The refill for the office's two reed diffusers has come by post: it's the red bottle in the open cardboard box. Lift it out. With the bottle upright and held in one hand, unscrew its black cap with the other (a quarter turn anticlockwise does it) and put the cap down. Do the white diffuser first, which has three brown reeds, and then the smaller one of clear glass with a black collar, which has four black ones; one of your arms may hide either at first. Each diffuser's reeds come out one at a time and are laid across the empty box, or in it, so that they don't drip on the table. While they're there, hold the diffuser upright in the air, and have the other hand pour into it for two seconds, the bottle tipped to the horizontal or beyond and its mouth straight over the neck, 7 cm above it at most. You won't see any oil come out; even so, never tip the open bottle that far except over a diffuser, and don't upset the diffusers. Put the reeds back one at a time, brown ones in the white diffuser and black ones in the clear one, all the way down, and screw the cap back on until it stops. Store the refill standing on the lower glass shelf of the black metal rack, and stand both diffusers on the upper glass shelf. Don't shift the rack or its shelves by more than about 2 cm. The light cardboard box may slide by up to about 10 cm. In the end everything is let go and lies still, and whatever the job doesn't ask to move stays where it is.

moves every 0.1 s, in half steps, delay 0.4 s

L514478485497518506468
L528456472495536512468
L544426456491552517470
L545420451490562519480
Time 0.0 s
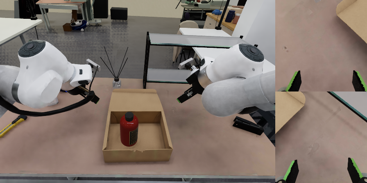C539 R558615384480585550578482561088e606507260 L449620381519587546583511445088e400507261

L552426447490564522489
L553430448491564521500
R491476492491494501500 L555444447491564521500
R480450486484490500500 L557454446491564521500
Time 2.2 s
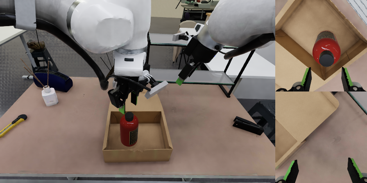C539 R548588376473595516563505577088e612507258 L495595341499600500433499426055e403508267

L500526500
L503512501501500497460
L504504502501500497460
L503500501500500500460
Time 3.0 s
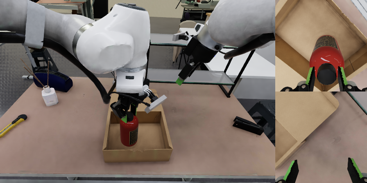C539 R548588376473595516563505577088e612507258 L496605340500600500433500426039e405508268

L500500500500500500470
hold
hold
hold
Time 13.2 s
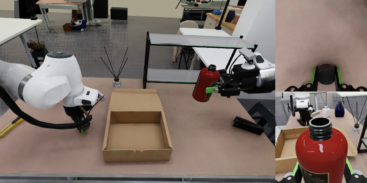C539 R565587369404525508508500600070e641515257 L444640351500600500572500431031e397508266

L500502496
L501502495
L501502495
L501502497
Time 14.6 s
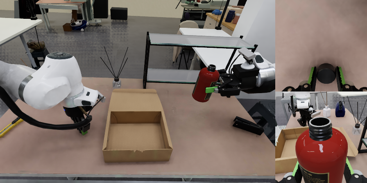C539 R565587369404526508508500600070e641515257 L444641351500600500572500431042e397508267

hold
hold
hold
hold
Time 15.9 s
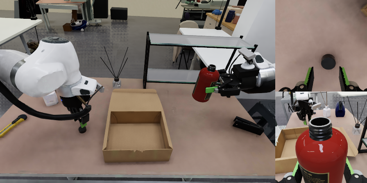C539 R565587369404526508508500600070e641515257 L444626353498600504577504436043e393508259

L477436548541446515500
L476438542543446514500
L475442533544446512500
L471442530545446511500
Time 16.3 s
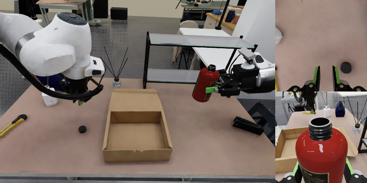C539 R565587369404526508508500600070e641515257 L441609366476595521592529473025e397508256

L472442528549446509500
L473444525548448507500
L474444522548448507500
L471444521550448506500
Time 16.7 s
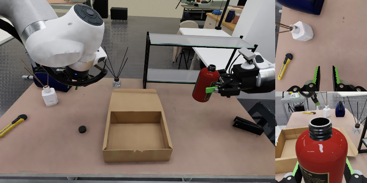C539 R565587369404526508508500600070e641515257 L436596374456583535590538522025e401508254

L474444522548450507500
L474446519547450505500
L479456516537460504500
L486468512525472504500
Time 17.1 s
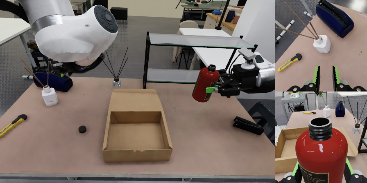C539 R565587369404526508508500600070e641515257 L429584378438566541571525566025e405508255

L494486506513486502500
L499494503
hold
hold
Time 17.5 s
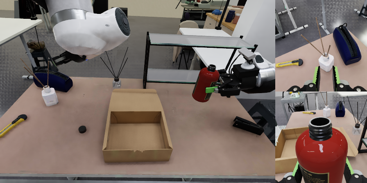C539 R565587369404526508508500600070e641515257 L424574382423552536545504589025e409508262

hold
L490522506500502504500
L478546510500504512500
L464584521499506519500
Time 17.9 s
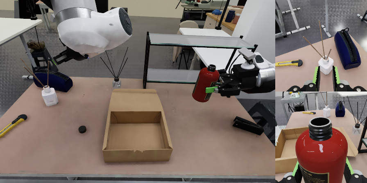C539 R565587369404526508508500600070e641515257 L424573382421551535541501591025e410508264

L458598527499506522500
L454588529499504519500
L453568527499504514500
L449544527501504509500
L446538527
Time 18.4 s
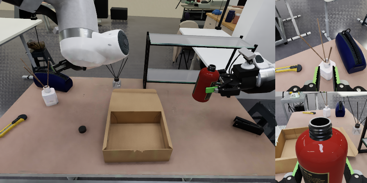C539 R565587369404526508508500600070e641515257 L418584385417543537543506590025e411508269

L444530528
L447524528
L459516521
L471514514
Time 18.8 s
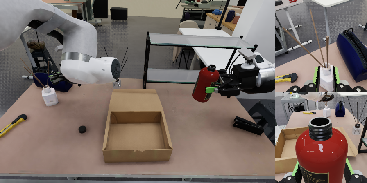C539 R565587369404526508508500600070e641515257 L408598390414535538544511589025e411510278

L490506506
L497502502
hold
hold
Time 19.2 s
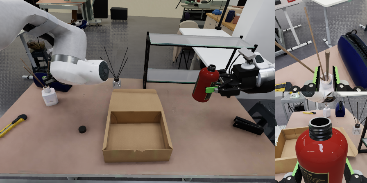C539 R565587369404526508508500600070e641515257 L398602395414535538544511589025e410510281

L501500502498500501476
L501500502498500501476
L500500500500500500479
L500500500500500500488
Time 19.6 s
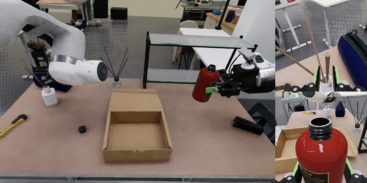C539 R565587369404526508508500600070e641515257 L397603395415535538544511589025e409510281

hold
hold
hold
hold
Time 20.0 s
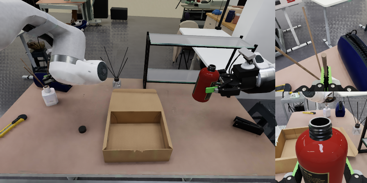C539 R565587369404526508508500600070e641515257 L397603395415535538544511589003e409510281

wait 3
L503482498501500497498
L508464498499500494498
L512448497498500492498
L512448500498500492498
L515448498
L518442499
L523432496
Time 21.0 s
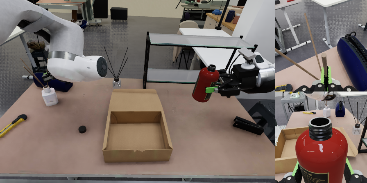C539 R565587369404526508508500600070e641515257 L398598395415537539545510589003e409509278

L522432494
L520434495498498497498
L518434494
L508428498496500489498
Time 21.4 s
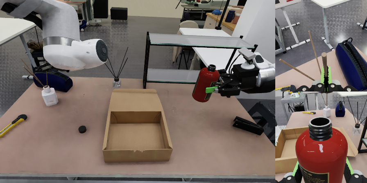C539 R565587369404526508508500600070e641515257 L401586395417539539545509589003e409508271

L500422496493502481498
L528466477473510469498
L567520457457518465498
L599564443448522463498
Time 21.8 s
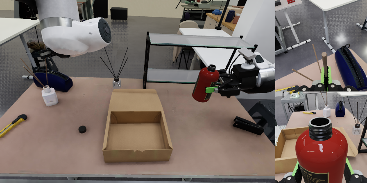C539 R565587369404526508508500600070e641515257 L405572394417541538545509589003e408508266

L599560443447524464498
L598556441446524462498
L599558440446522462498
L600562442444522463498
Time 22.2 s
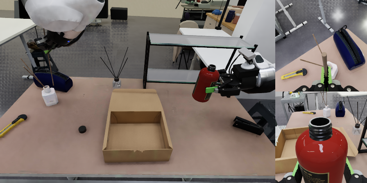C539 R565587369404526508508500600070e641515257 L414568388432566533556517581003e406508260

L600560442444524463498
L603558443446524462498
L602556441447524464498
L599556443447524464498
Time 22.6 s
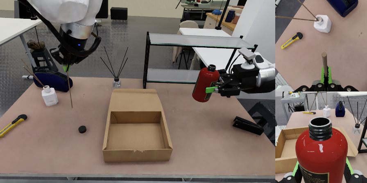C539 R565587369404526508508500600070e641515257 L435581375458590512575528560003e406508263

L600556442444524463498
L600554445447522464498
L598552446447522464498
L582552455457520469498
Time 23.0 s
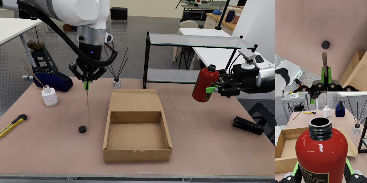C539 R565587369404526508508500600070e641515257 L456594362482596479591524533003e409509275

L567552464464516477498
L538556482481508488498
L520560491490504494498
L504550500
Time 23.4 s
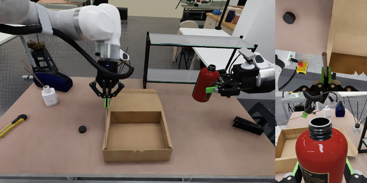C539 R565587369404526508508500600070e641515257 L476606350499584445599508510003e415514291

L502538499
L504516502
L503506501
hold
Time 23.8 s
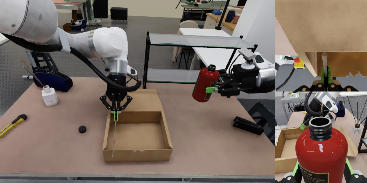C539 R565587369404526508508500600070e641515257 L483618346502575434600500504003e419519301

hold
hold
L501500502502500499518
L501500502502500499518
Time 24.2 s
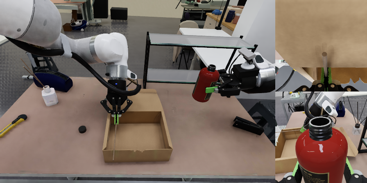C539 R565587369404526508508500600070e641515257 L483622346502575434600500504003e419520302

L500500500500500500515
L499500498500500500506
hold
hold
hold
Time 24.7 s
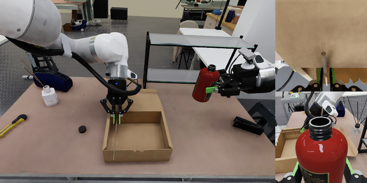C539 R565587369404526508508500600070e641515257 L483622346502576435600500503018e419520302

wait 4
L498468501
L498438501
L476418518515490519500
L456426535533482537500
L440448544543482547500
L442464543543480551500
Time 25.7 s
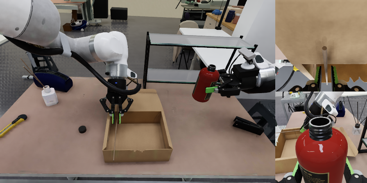C539 R565587369404526508508500600070e641515257 L483618346502576435600500503020e419519300

L439480547545478550500
L436478549547478549500
L432470546549480548500
L431470544549480545500
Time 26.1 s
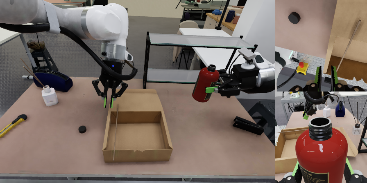C539 R565587369404526508508500600070e641515257 L473604353487588455595524519020e416514291

L432474542553482543500
L427472542555482540500
L428472539559484538500
L425472541559486535500
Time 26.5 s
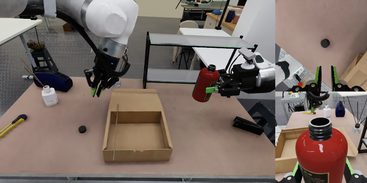C539 R565587369404526508508500600070e641515257 L459598364460590482578544545020e415512284

L424474540563490533500
L423472535565490532500
L427474533561492529500
L431476533557492527500
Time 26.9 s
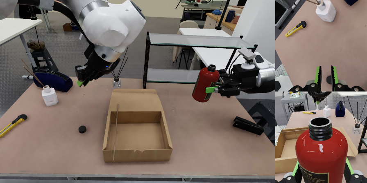C539 R565587369404526508508500600070e641515257 L444592373435576510557539572020e413510278

L446482527544492521500
L462486518530494515500
L484492509513496506500
L496496505
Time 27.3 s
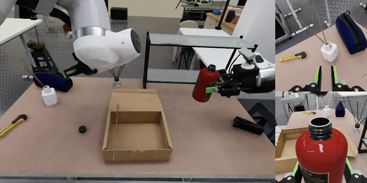C539 R565587369404526508508500600070e641515257 L429586380419549534545513588020e411509273

hold
hold
hold
hold
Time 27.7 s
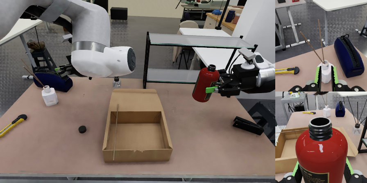C539 R565587369404526508508500600070e641515257 L422584383415534539542501591020e411509273

hold
hold
hold
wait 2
L476510498507494489500
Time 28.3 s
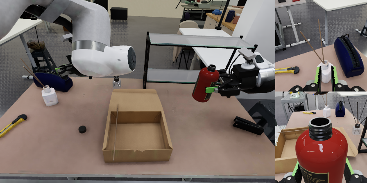C539 R565587369404526508508500600070e641515257 L422584383415535539541500591020e411509273

L454520496517488477500
L424532496525484463500
L411538494529480458500
L416540498523484464500
L430540506517490474500
L445538513510494485500
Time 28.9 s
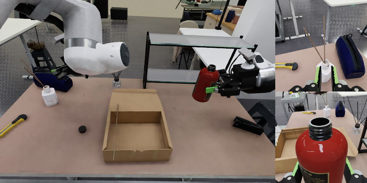C539 R565587369404526508508500600070e641515257 L416586383416541536534488593020e409508271

L445538516507496492500
L450536522
L453536523
L466528517
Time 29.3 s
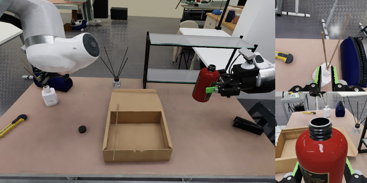C539 R565587369404526508508500600070e641515257 L400594383424555534518468593020e402507263

L476520514
L490508506
L497502502
hold
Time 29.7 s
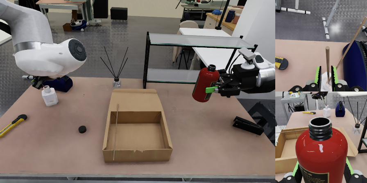C539 R565587369404526508508500600070e641515257 L390601387424556533516466593020e402507265

hold
L505500501501502502500
L510498501
L507500500498502501480
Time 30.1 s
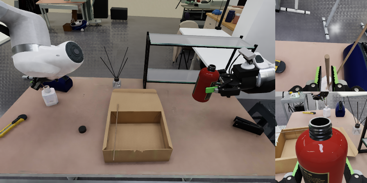C539 R565587369404526508508500600070e641515257 L387603388424556534516466593020e402508267

L502500499498500501480
L500502500500500500484
L500502500500500500493
hold
hold
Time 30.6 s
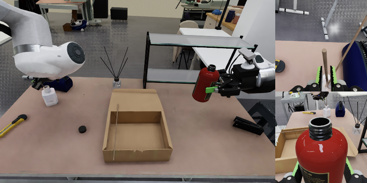C539 R565587369404526508508500600070e641515257 L388603388424556535517466593012e402508267

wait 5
L501482497497500499497
L500464493493500500497
L498444489491500501497
L500440488494500501497
L501440486
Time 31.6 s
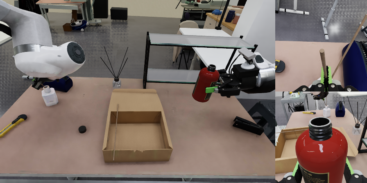C539 R565587369404526508508500600070e641515257 L388603388424556534518467593003e402508266

L501436481497498502497
L500428479
L500428479
L498428480
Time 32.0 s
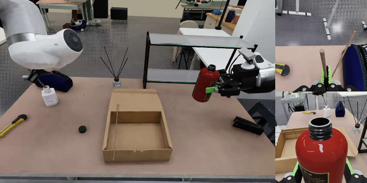C539 R565587369404526508508500600070e641515257 L388593387424557532518471594003e401507261

L498428480497500499497
L503422494490502499497
L506416506482502501497
L546456496468514488497
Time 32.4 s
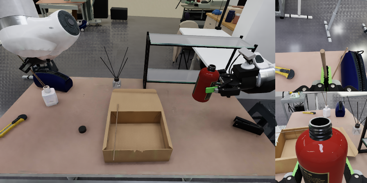C539 R565587369404526508508500600070e641515257 L388580383424557531517472594003e399508255

L590504480456526477497
L616540461454536469497
L611544457454536469497
L616550456455538466497
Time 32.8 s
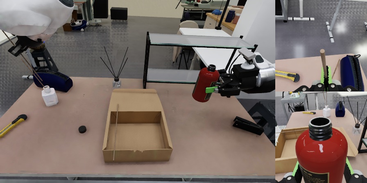C539 R565587369404526508508500600070e641515257 L390565382425560528520481596003e398508251

L615550459455538466497
L615548459454536469497
L615548459454536469497
L619546459453538467497
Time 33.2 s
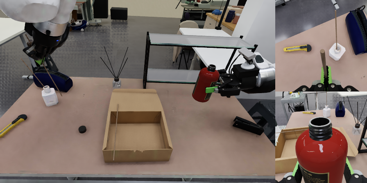C539 R565587369404526508508500600070e641515257 L413574375447582521543505590003e397508254

L617546458455538466497
L614546457455538466497
L617546458455538466497
L618544460453538467497
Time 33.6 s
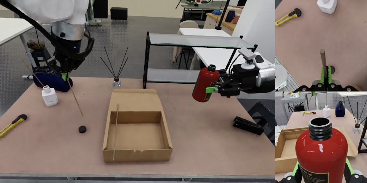C539 R565587369404526508508500600070e641515257 L437585366471596502569519570003e399508261

L617544463454538469497
L616542461457536469497
L611540461459534468497
L589538470466528473497
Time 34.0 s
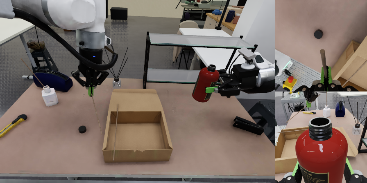C539 R565587369404526508508500600070e641515257 L461597357492596475589518541003e406509274

L569540479472524479497
L540548489486514487497
L520554495494506494497
L504544500
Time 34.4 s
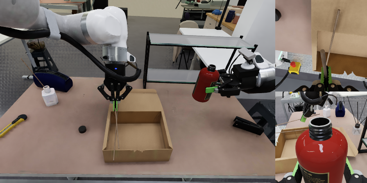C539 R565587369404526508508500600070e641515257 L484607349502585447599506513003e418514290

L503530498
L504510500
hold
L502492499
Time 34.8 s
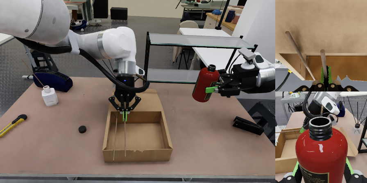C539 R565587369404526508508500600070e641515257 L491619347503579439600500505003e425520299

L502492499
L502492499
L502494499
hold
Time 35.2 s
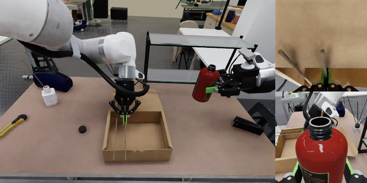C539 R565587369404526508508500600070e641515257 L491622346503579439600500505003e426521300

hold
hold
L500500500500500500517
L500500500500500500517
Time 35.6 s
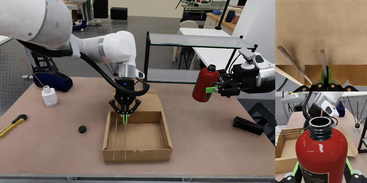C539 R565587369404526508508500600070e641515257 L491622346503579439600499504003e426521299

L500500500500500500515
L500500500500500500506
hold
hold
hold
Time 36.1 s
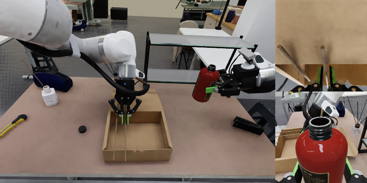C539 R565587369404526508508500600070e641515257 L492621346503579439600499504017e426521299

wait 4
L500470500
L498442501
L469420518520490514500
L438426533539482528500
L418448538552478534500
L417468536553476536500
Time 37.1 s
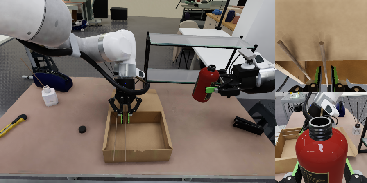C539 R565587369404526508508500600070e641515257 L492618346503579439600499504020e424519298

L417486544556476537500
L418480545556476537500
L417472541556476537500
L416472542554474538500
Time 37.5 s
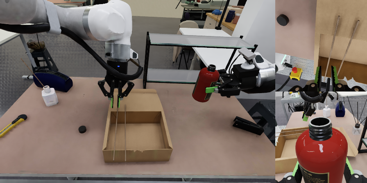C539 R565587369404526508508500600070e641515257 L479604353493592463597515519020e416512285

L418476545556476537500
L418474545557476539500
L417472544556476537500
L417470544554476538500
